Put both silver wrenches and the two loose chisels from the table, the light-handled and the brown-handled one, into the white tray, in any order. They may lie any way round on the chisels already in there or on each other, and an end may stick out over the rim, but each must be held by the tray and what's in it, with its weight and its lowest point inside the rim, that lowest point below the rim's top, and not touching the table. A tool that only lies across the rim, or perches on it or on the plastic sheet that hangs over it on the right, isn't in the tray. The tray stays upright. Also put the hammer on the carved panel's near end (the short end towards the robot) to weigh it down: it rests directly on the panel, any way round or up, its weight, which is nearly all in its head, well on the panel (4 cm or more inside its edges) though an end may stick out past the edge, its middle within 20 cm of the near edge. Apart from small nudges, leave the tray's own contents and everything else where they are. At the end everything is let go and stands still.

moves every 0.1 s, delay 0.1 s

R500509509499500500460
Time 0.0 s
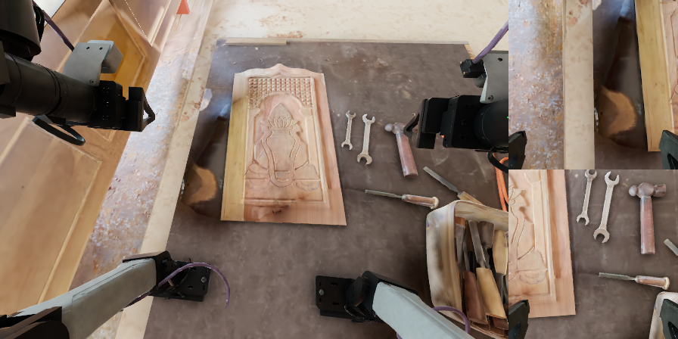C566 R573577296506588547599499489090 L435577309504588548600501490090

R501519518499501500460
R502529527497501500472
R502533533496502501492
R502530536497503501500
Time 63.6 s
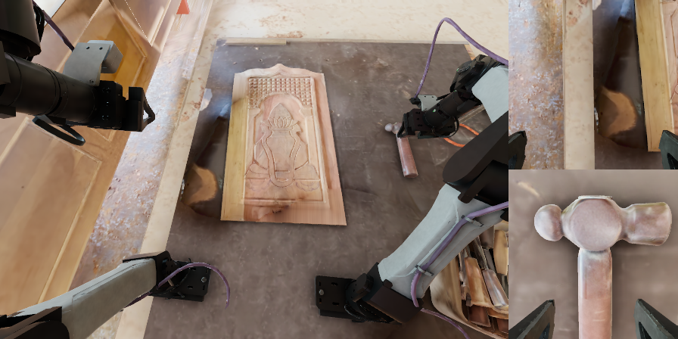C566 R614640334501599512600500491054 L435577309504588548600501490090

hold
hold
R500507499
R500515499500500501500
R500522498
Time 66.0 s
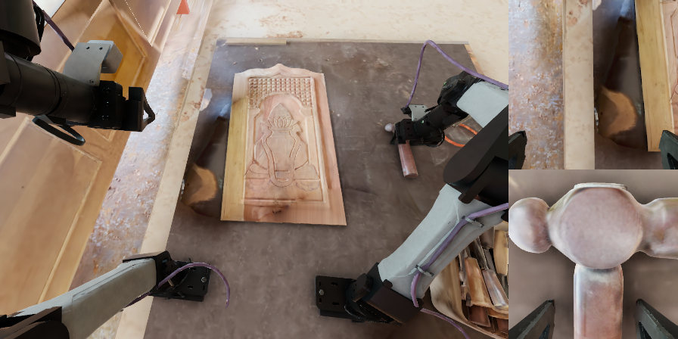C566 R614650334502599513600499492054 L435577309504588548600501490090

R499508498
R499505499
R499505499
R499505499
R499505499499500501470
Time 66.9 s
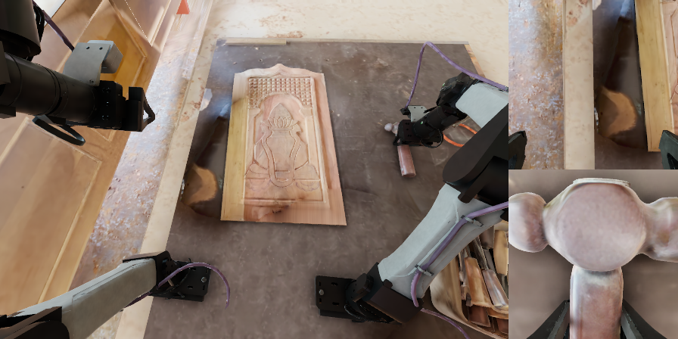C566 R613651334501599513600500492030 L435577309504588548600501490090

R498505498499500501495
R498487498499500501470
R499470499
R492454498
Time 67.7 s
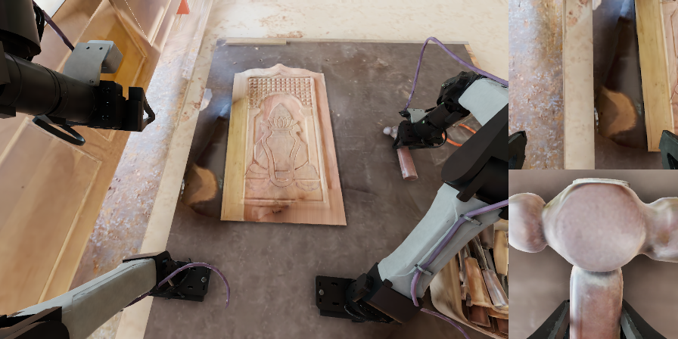C566 R609648328495600503599505491030 L435577309504588548600501490090

R474431505512495494490
R475433507514496493490
R470438502514496493490
R465440502514495493490
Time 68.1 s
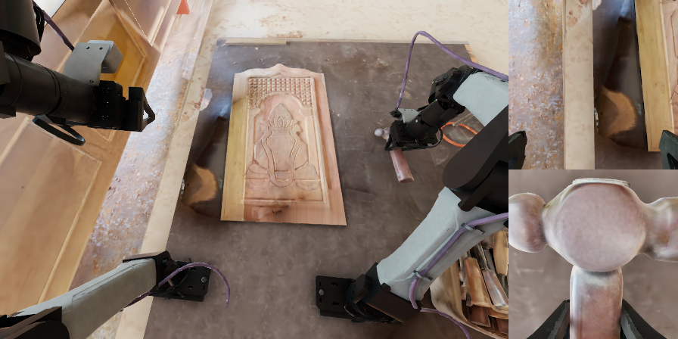C566 R599642324494600499600506495030 L435577309504588548600501490090

R463443504515495493490
R464446505516495493490
R466449505516496493490
R466452504516496494490
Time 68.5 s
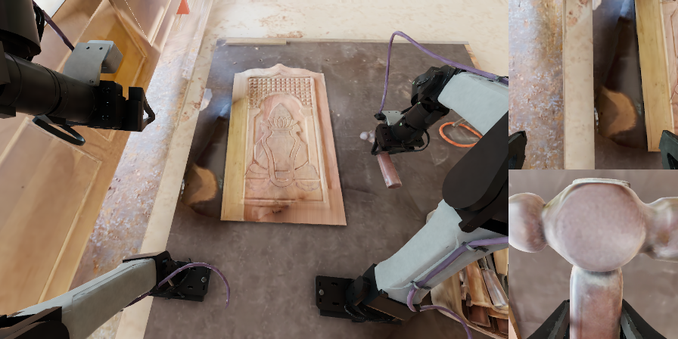C566 R586638319494600498600506500030 L435577309504588548600501490090

R466454504516496494490
R465456504516496494490
R464457504516497494490
R464459504516497495490
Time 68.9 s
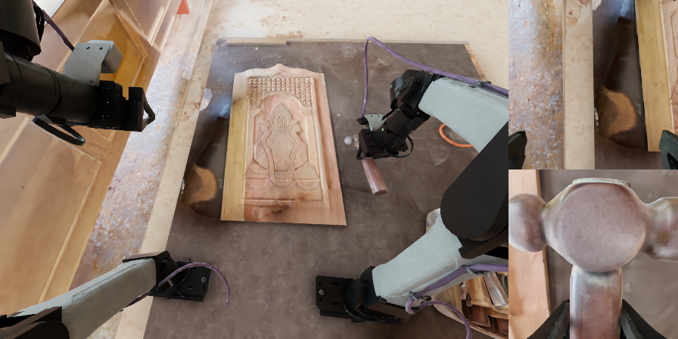C566 R573635314494600498600506506030 L435577309504588548600501490090

R464461504516497495490
R464462504516497496490
R464464504516497496490
R463465504516497496490
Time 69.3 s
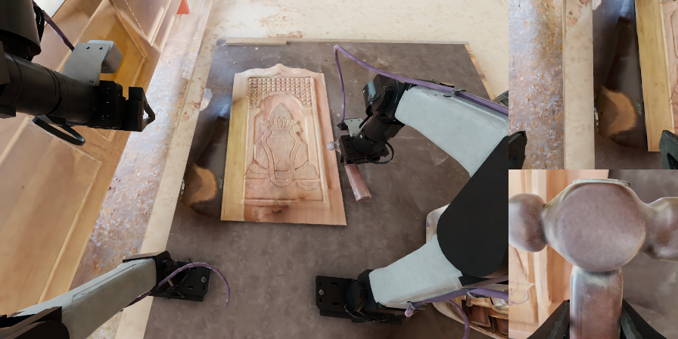C566 R558634308495600499599505512030 L435577309504588548600501490090

R463467503516498497490
R463468503516498497490
R462470503516498498490
R462472504516498499490
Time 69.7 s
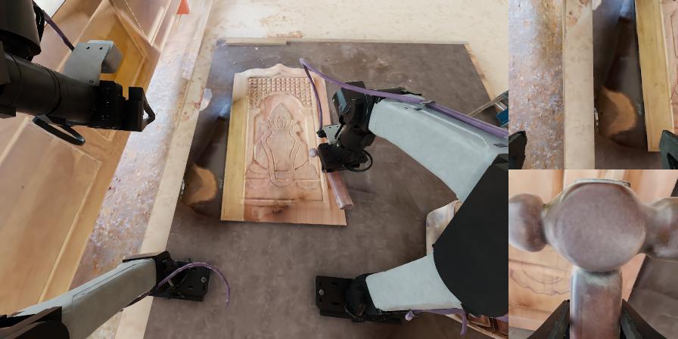C566 R546633304497600498598504517030 L435577309504588548600501490090

R461475505516498499490
R462478505516498500490
R463483506516499500490
R465487507516499501490
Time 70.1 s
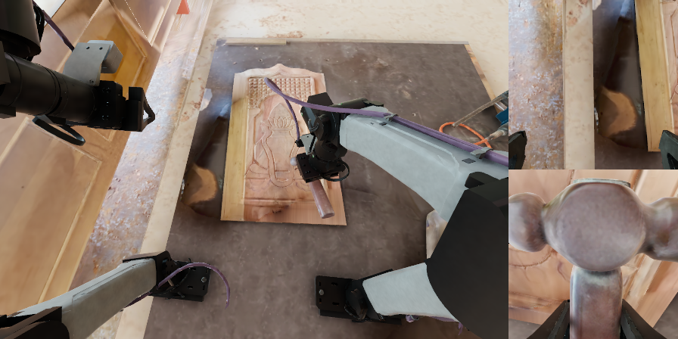C566 R532636298499600498597502523030 L435577309504588548600501490090

R477483513517500501490
R483488517517500502490
R488492520516501502490
R489494520516500502490
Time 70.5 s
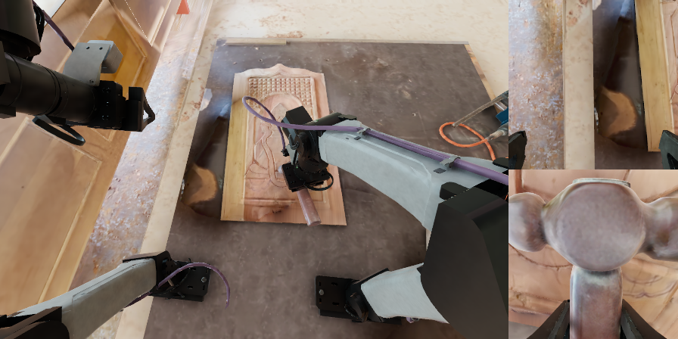C566 R525640294499600499597501525030 L435577309504588548600501490090

R490494520515499502490
R492494522514499502490
R493493523514499501490
R494492523513499501490
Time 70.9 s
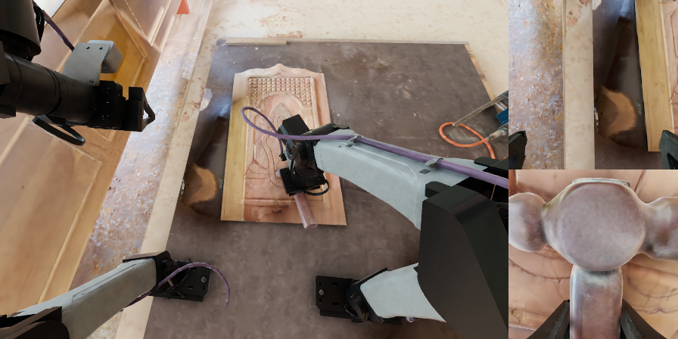C566 R524644294498600501597501525030 L435577309504588548600501490090

R494491521513499501490
R495492519512499501490
R496494517511499501490
R496496517510499501490
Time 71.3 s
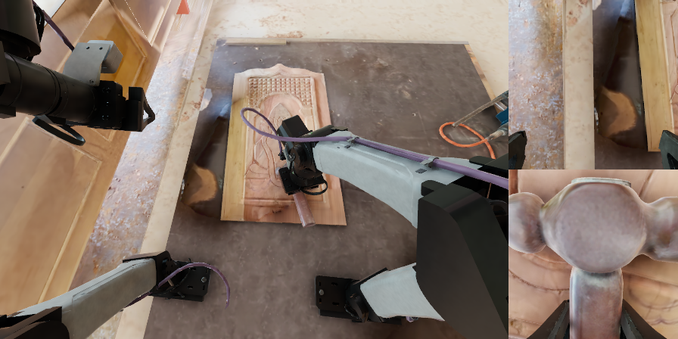C566 R523645295498600504597501525030 L435577309504588548600501490090

R496498516510499501490
R496497516509499501490
R496495515509499501490
R496494515508500501490
